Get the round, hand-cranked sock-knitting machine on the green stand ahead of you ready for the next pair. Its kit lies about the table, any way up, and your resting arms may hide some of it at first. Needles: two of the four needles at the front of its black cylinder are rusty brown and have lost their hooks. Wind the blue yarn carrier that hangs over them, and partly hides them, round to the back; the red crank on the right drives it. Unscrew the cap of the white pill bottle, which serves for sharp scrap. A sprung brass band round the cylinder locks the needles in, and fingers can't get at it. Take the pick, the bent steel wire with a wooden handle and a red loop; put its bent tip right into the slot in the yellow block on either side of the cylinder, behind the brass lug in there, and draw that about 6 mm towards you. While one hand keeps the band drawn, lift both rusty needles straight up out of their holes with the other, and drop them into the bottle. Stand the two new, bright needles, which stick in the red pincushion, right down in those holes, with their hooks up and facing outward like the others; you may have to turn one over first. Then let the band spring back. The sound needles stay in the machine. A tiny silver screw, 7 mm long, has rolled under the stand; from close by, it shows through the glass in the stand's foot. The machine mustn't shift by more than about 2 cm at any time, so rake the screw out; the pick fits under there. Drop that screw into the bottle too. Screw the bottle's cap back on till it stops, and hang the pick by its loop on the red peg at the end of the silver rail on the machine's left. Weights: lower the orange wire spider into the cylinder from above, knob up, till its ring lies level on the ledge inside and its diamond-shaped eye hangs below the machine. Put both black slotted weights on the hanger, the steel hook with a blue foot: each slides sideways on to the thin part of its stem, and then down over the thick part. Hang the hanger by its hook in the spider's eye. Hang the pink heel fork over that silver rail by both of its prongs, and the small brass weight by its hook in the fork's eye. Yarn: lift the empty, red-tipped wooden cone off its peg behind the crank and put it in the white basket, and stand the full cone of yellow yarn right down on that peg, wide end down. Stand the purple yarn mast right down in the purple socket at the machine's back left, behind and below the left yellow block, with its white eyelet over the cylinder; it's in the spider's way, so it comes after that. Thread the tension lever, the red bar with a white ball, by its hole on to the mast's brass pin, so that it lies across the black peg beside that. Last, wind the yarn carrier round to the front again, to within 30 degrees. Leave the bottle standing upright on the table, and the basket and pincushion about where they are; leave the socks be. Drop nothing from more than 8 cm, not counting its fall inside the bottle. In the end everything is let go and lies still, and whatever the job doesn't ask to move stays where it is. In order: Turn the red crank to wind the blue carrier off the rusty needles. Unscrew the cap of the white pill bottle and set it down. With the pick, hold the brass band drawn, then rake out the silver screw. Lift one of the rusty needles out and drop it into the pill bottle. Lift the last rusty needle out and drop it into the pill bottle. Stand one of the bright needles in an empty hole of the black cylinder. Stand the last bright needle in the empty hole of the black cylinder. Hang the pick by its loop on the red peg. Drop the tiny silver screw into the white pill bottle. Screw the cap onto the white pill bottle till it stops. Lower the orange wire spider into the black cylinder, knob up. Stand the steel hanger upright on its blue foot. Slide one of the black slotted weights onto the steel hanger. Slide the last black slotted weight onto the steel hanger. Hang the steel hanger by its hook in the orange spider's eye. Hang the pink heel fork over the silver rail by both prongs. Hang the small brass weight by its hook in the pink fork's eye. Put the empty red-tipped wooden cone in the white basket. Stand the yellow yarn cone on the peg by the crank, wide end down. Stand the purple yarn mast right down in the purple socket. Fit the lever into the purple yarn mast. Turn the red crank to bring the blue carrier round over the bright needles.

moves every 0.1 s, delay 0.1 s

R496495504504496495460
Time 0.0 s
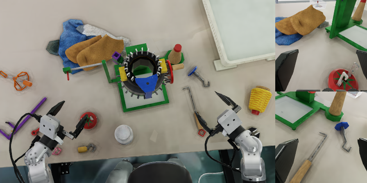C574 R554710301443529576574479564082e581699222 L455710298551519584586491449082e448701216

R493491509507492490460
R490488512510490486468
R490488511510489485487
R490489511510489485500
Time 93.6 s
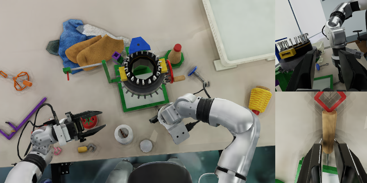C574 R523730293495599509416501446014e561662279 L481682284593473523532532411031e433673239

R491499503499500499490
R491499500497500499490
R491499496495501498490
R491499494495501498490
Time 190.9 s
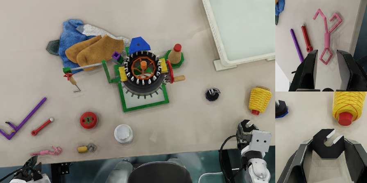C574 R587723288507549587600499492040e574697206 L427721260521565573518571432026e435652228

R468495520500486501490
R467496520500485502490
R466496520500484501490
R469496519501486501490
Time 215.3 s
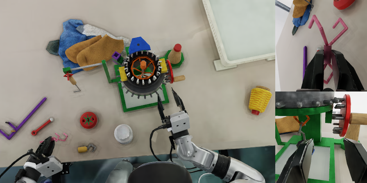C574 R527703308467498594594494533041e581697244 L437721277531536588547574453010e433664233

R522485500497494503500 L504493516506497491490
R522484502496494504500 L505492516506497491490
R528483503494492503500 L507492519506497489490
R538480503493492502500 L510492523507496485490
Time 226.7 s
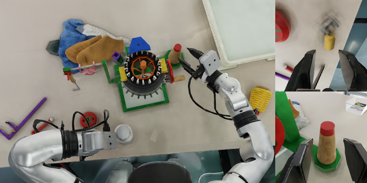C574 R538704340434524571573499568041e579683263 L461721268476597498515501401032e445651261

L498501499
L498501498
L498501498
L498501498
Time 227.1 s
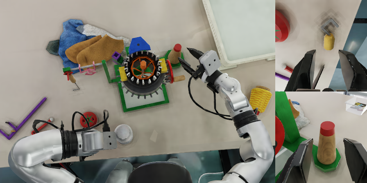C574 R538704340434524571573499568041e579683263 L460721268476597498514502401032e445651260

L499501498
hold
hold
hold
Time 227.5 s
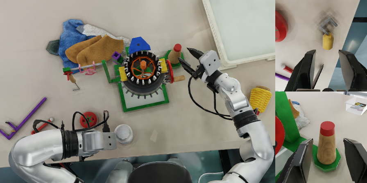C574 R538704340434524571573499568041e579683263 L460721268475597498514501401032e445652261

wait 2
L498508499
L496514499
L497513500
L498511504
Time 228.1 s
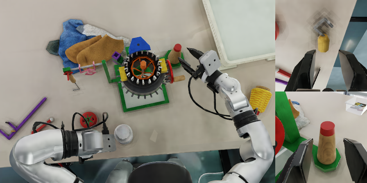C574 R538704340434524571573499568041e579683263 L459725266475597495515499401032e445653261

L498510503e503500503
L498510503e504499504
L499507502
L499507501
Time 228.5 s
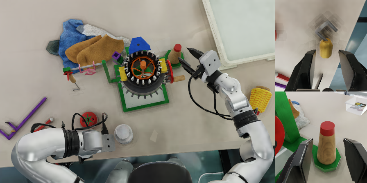C574 R538704340434524571573499568041e579683263 L458728267475597496515500401032e445654262

L499507501
L498508501
L498508502
L499505503
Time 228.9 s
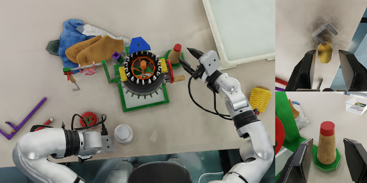C574 R538704340434524571573499568041e579683263 L458731266475597496515499401032e445656263

L500503503
L499502502
L499502503
L500502502
L500502502
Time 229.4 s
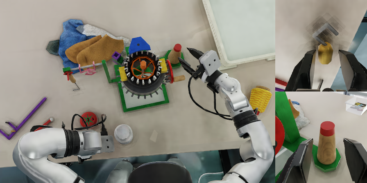C574 R538704340434524571573499568041e579683263 L458731266475597496515499401032e445656263

L500502502
L500502501
L500502501
L500502501501501499467
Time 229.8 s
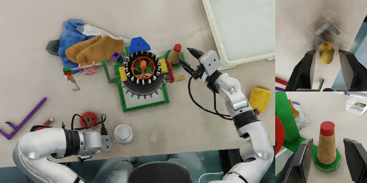C574 R538704340434524571573499568041e579683263 L457731267475597496514500401032e445656263

L500502501501501499467
L501502499499500499482
L501502498499500500483
L501502498499500500483
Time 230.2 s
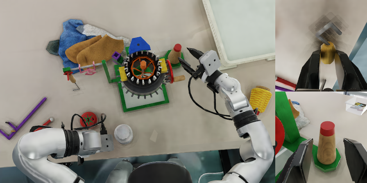C574 R538704340434524571573499568041e579683263 L457731268474597498514501401018e445656262

L501502498
L500490501502498498490
L498477504504496498490
L494479511510493497490
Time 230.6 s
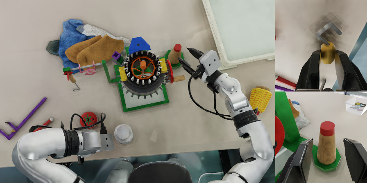C574 R538704340434524571573499568041e579683263 L457727269475597500517504402018e444655260

L492490516514491497490
L491497520517490496490
L492498524518489495490
L492497525518489494490
